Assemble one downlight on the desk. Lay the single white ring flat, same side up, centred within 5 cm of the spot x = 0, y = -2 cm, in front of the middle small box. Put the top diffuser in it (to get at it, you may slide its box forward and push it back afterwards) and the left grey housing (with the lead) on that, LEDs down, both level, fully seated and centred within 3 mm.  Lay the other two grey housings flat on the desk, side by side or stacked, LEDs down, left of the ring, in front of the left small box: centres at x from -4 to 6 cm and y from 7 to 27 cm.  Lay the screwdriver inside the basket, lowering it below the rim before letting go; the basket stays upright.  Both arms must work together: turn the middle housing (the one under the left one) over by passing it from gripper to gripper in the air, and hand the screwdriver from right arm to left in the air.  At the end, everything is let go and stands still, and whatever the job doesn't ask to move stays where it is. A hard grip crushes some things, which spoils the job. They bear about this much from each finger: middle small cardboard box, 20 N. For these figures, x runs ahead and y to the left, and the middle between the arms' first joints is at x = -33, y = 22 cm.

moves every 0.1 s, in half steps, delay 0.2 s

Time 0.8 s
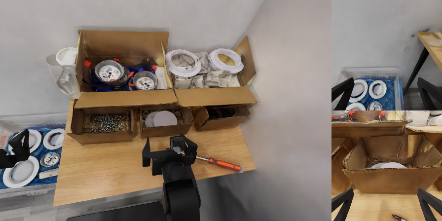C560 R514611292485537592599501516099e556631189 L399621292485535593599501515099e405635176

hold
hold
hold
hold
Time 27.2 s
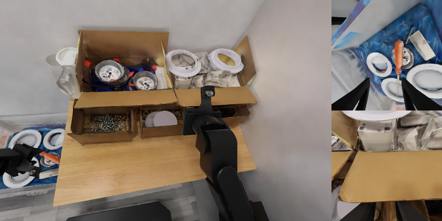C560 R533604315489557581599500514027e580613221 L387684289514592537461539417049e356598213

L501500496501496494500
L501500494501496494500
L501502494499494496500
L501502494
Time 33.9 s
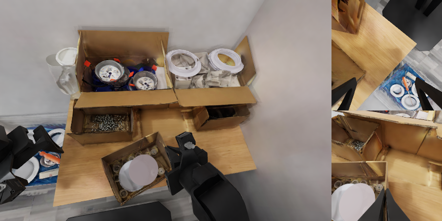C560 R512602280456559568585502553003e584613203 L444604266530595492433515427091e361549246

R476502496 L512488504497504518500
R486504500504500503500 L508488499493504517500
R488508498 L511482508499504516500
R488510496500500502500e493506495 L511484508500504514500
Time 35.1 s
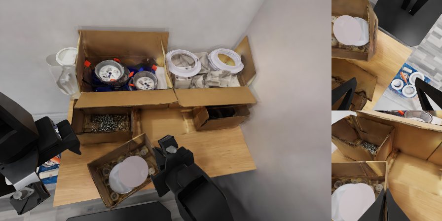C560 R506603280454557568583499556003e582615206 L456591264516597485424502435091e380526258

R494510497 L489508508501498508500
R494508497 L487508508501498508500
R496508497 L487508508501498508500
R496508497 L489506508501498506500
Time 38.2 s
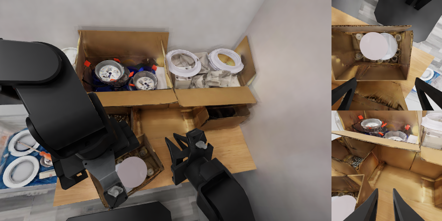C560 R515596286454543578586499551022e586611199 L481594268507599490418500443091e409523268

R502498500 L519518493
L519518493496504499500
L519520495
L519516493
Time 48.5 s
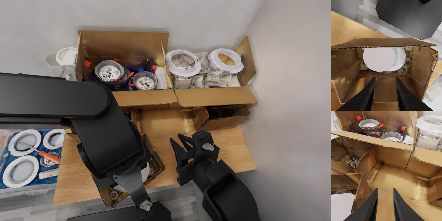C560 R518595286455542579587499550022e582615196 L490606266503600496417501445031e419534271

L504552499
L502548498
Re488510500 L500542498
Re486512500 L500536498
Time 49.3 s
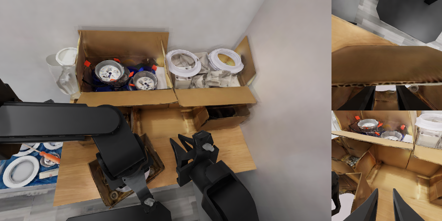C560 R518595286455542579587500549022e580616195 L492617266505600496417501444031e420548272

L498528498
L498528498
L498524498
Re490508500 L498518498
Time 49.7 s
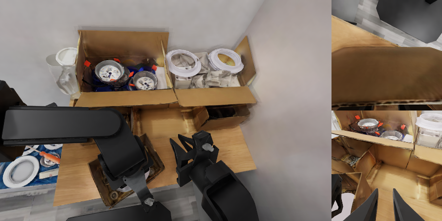C560 R518595286455542579587500549022e580616195 L492620267505600496417501444031e420550272

Re490508500 L500512500
R499498504 L498512498
L498512498
L498512498
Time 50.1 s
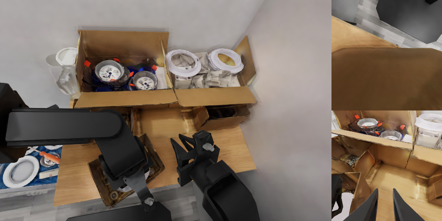C560 R519595286456542579587499549022e580617195 L492621267505600495418501443031e420551272

L499510496
L496510497
L494510499
L496506499
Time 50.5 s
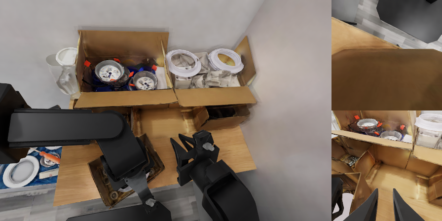C560 R518595286456542579587500549022e579617195 L492622266504600496417501444031e421551272

L498504500
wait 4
L491502494
L485502490
L478502486
L472502483
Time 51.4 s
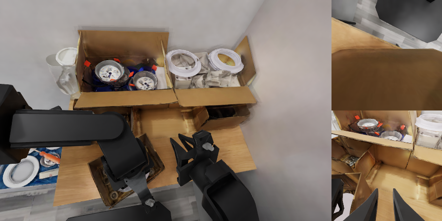C560 R518595286456542579587499549022e579617195 L492622266503600497417501444031e420551272

L470502485
L470502485
L477504490
L483504493
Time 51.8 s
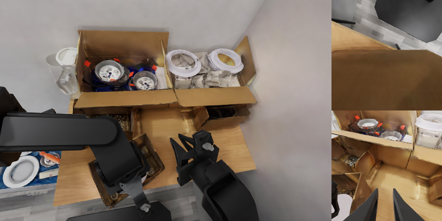C560 R518595286456542579587499549022e579617195 L489622264504600497417502444031e418551271

L488480496
L488458496
L491428509496502499525
L495402530499500496525
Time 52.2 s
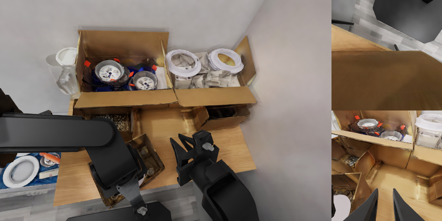C560 R518595286456542579587500549022e579617195 L488621261503600493417499445031e417548271

L501386547499496492540
L506378552494494489540
L511414546500494488532
L513456532506494489514
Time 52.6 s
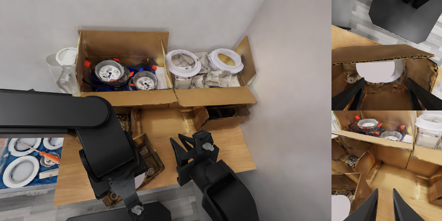C560 R518595286456542579587500549022e579617195 L486606264502599486415494447084e417537271

L509482509503498492500
L510482504501498492500
L510480504501498492500
L508480503501500492500
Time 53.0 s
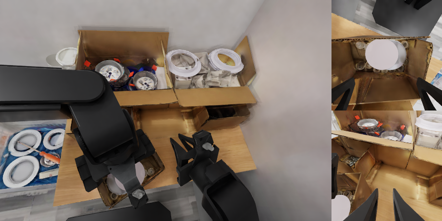C560 R518595286456542579587500549022e579617195 L486603268504599488416496445097e416533271

L508480503501500492500
L510478504501498492500
L506482503501498494500
L504488501
L502492500
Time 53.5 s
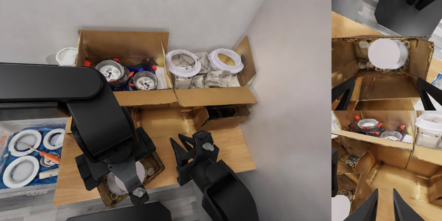C560 R518595286456542579587500549022e579617195 L487601268506599489417499444097e416533270

L502494500
L500496500
hold
hold
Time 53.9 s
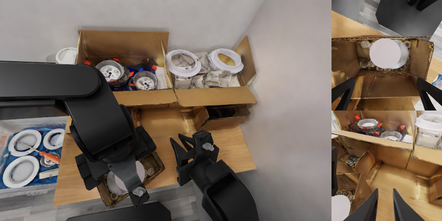C560 R518595286456542579587500549022e579617195 L487600268507599489417500444097e416533271

hold
L510524487503500505500
L519550473508500511500
L515550468506506513500
L506570462500510514500
L495578483500504512500
L490574484496500512500
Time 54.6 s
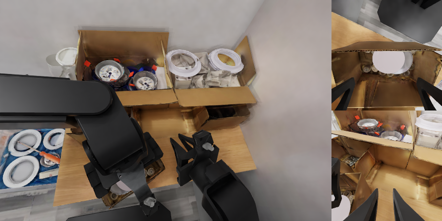C560 R518595286456542579587500549022e579617195 L492605266505600495417501445097e419536271

L492564489496500510500
L493554495499502508500
L493554495497500508500
L491550494498500510500
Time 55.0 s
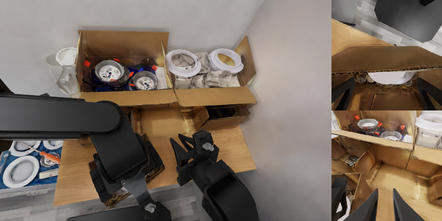C560 R518595286456542579587500549022e579617195 L492613264503600494417499444097e421542272

L491544494498502510500
L493536495499502508500
L493536495499500508500
L493538495499502508500
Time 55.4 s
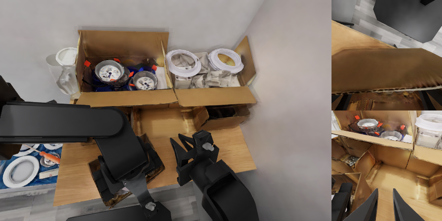C560 R518595286456542579587500549022e579617195 L492617264502600493417498444097e421546272

L491540492499502508500
L493542491499502508500
L491534492499502508500
L493528493497502506500
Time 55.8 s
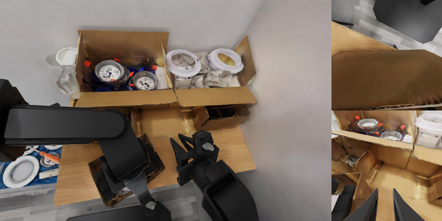C560 R518595286456542579587500549022e579617195 L491620264501600494417498444097e422548272

L493524495499502506500
L493524495499500506500
L493522495499500506500
L491522494499500506500
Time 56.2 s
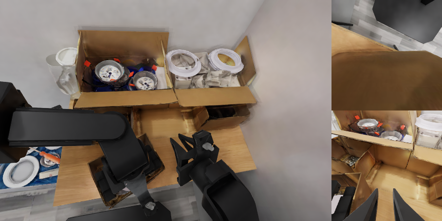C560 R518595286456542579587499549022e579617195 L492621264501600493417497445097e422549272

L495518495
L496510497
L498504500
hold
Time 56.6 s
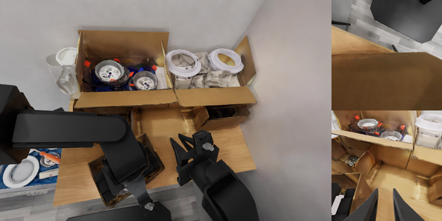C560 R518595286456542579587499549022e579617195 L491623264499600493417495445097e422549272

hold
L498506500
L498508500
L500500500
hold
L500498500
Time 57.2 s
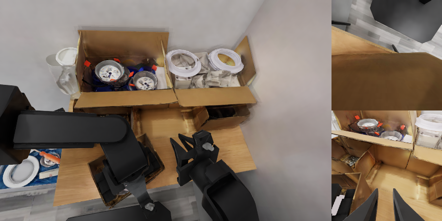C560 R518595286456542579587499549022e579617195 L491623264499600493417495445097e423549272

L498496500
L498494500
L498492500
L498492500
L498492498
L498494498500500500482
L498494500500500500482
L498494502500500500490
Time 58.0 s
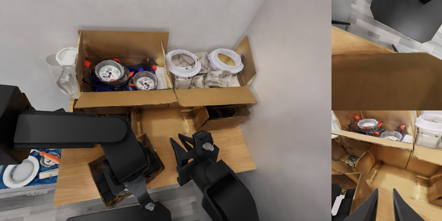C560 R518595286456542579587499549022e579617195 L491623264499600493417495445090e423549272

L498494502
L498494502
L498494502
L498494502500500500506
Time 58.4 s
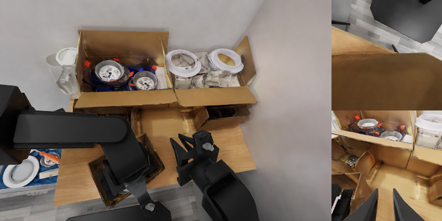C560 R518595286456542579587499549022e579617195 L491623263499600493417495444083e423549272

L500494502
L500472502
L500450502
L498430510
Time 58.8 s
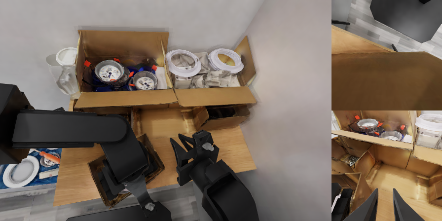C560 R518595286456542579587499549022e579617195 L491621263499600491417494444083e423546272

L499424508501500496500
L499438508
L496436510501498494500
L495424507499496492500
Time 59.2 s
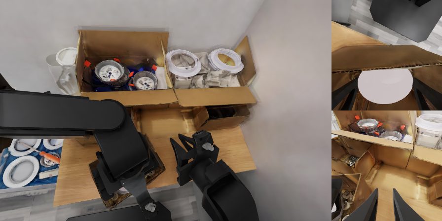C560 R518595286456542579587499549022e579617195 L489610264498600492417494444083e422536271

L498436510501498492500
Re488508498 L490444511502490490500
Re488510498 L482450501496482487500
L459456506498476486500
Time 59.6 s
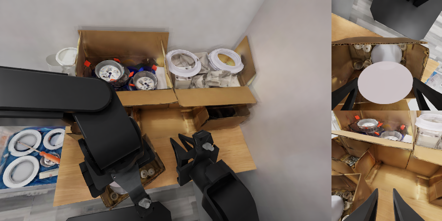C560 R518596286455543579587499550022e579618195 L487601265499599490420493441083e416527269

L450466508499470484500
L445478499496470485500
L448480496496470485500
R486500484495496495500 L452482494496472485500
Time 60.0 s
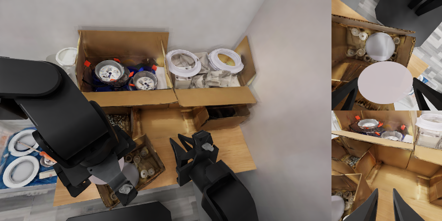C560 R518595286455542579587500549022e578619195 L476597266507599489434496425083e402525266

R472500471491494492500 L458484495498476488500
R459492465495490495500e482514513 L470484497498480488500
R462486470500490500500e483512507 L491486494498492489500
R468488475500492502500 L492486497499492492500
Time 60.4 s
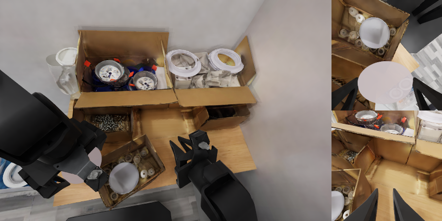C560 R517597283457550576587498550022e577619196 L465596266514598489449498414083e388525262

R470494475498492498500 L494486499500490490500
R470490475500492500500 L488486500500490490500
R471492477498492502500 L491488503499490492500
R473492477498494500500 L498488500499494492500
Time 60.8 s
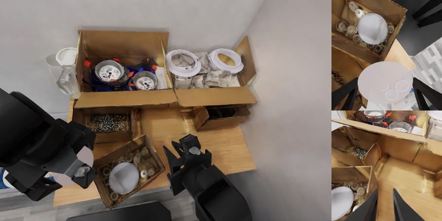C560 R513597280456551574585498552022e575620198 L462595266516598490455498411083e383525260

R473490479500494500500 L498488498499494492500
R473490477500492502500e508494511 L496488501499492492500
R475494478500492502500e514490512 L496490501499494492500
R482494483500492498500 L502490500501496492500
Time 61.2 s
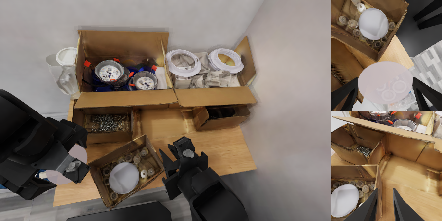C560 R511597278455553572585500553022e574621199 L459595266518598490459498409083e380526258

R490492486503496496500 L506490499501498492500
R493492491 L508490499501500494500
R492494489 L510492502501500494500
R490494488 L510490502501500494500
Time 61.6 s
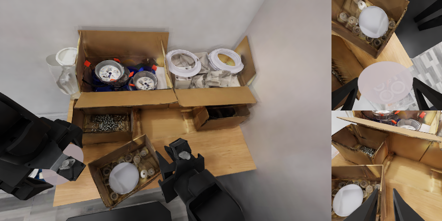C560 R510597278455554572584499553022e575620200 L458595266519598490461498408083e378526257

R492494489 L510490502501500494500
R493496491 L508494501
R499498496
hold
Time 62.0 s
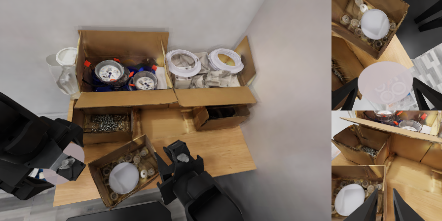C560 R509596277454553571584499555022e575620200 L459594266521597490461499408083e378526257

hold
hold
hold
hold
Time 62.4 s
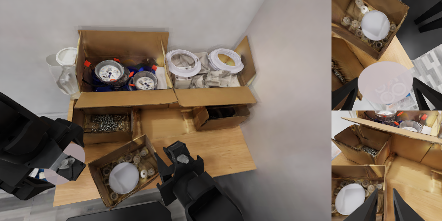C560 R509596276454553571583499555022e575620200 L460594266521597490461499408083e377527257

R498516500496500499500
R498528502492500497500
R499536504490502496500
R503538507490504496500
R501536508492504497500e509494495
R498532510494502499500e510492500
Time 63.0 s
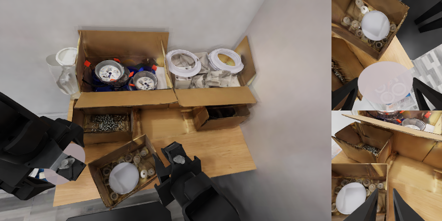C560 R508598276454555570583499556022e576620200 L460594266521597490461499408083e377527257

R501532508494500497500
R504530511494504497500
R500532510494502497500
R501526508
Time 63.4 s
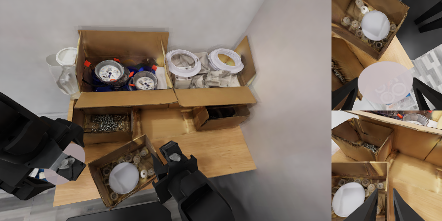C560 R507601277455556569583499555022e577619200 L460594266521597490461499408083e377527257

R503522507494504501500
R503518505
R503516505
R503516505
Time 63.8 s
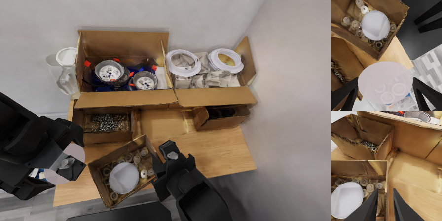C560 R507603278455556569583498556022e577619200 L460594266521597490461499408083e377527257

R503516505
R502510502
R500506500
hold
hold
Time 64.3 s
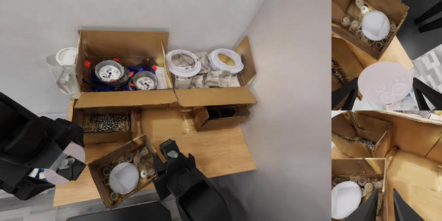C560 R507604278456558569583499555022e577619200 L460594266521597490461499408083e377527257

hold
hold
R500500502500500500495
R500500502502500500495
R500498502502500500495
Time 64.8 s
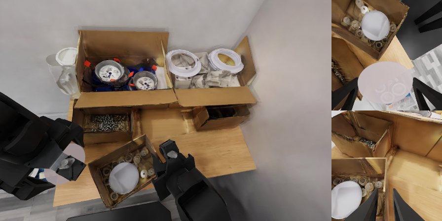C560 R507605278455558568584499555021e576620199 L460594266521597490461499408083e377527257

R502500500500500500495
R500500498500500500495
R500500498500500500495
R498500498500498500495
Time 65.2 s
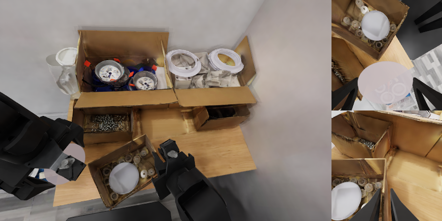C560 R507605278456557569584499555013e576620199 L460594266521597490461499408083e377527257

R500500498500498500495
R500500500
hold
hold
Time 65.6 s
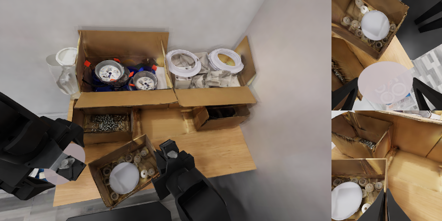C560 R507605278455557569584500555003e576620199 L460594266521597490461499408083e377527257

hold
R502500500500500498496
hold
hold
R500498500500500500508
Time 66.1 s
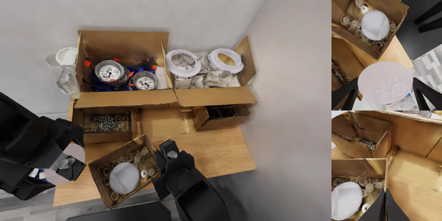C560 R507605278455557569584500555003e576620199 L460594266521597490461499408083e377527257

hold
R506486501497500504500
R510472502495502507500
R536470506499510506500
R559466511506516503500
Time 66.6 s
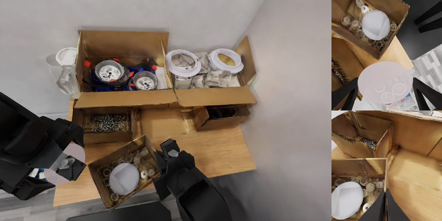C560 R507605278454560566584505555003e577619199 L460594266521597490461499408083e377527257

R577472512506520499500e549462473
R576484506504520499500e546462463
R566486503505518497500
R566486507504520501500
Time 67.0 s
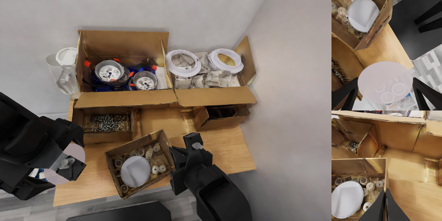C560 R520601281462559571590505543003e581615196 L460594266521597490461499408083e377527257

R569486509506520501500
R569490509504518499500
R564496516500518498500
R562494530502520498500
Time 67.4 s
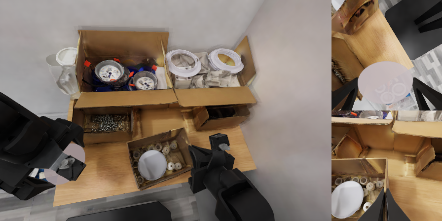C560 R533600281471558576595505532003e585612191 L460594266521597490461499408083e377527257

R543492549504518499500
R522492564504512499500
R494490578504506501500
R483498578502506498500
